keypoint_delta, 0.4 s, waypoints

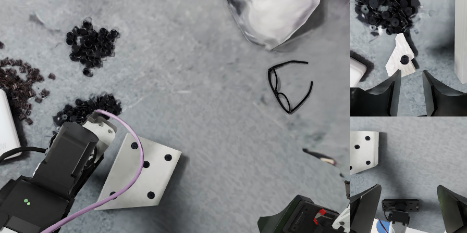R 314 432 -115, 15 88 46, 95 0 -31, 87. L -37 671 -21, 19 93 30, 83 1 -56, 33. Camera 749, 27 95 13, 96 -28 0

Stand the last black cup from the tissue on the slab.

R500500500 L483498498511497502504498508
